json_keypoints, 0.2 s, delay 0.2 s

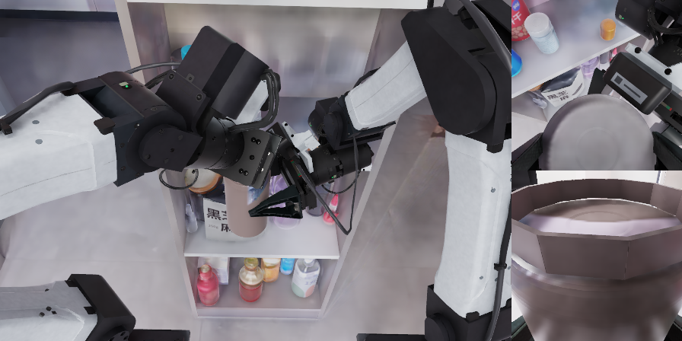R 230 36 -224, -34 92 -19, 94 34 -1, 67. L 227 44 -121, 62 -31 -72, -46 -89 -2, 68. Camera -156 36 283, 65 -1 -76, 1 -100 2
{"right": {"points": [270.6, -74.4, -201.4, 189.2, 21.4, -223.9, 271.1, 51.1, -224.8]}, "left": {"points": [152.6, 81.3, -34.6, 206.8, 5.1, -121.6, 247.5, 82.7, -120.1]}}

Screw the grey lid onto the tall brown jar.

{"right": {"points": [270.6, -74.4, -201.3, 196.6, 24.0, -224.1, 263.8, 48.4, -224.8]}, "left": {"points": [151.8, 81.4, -41.9, 206.9, 13.1, -130.8, 240.0, 74.4, -130.1]}}
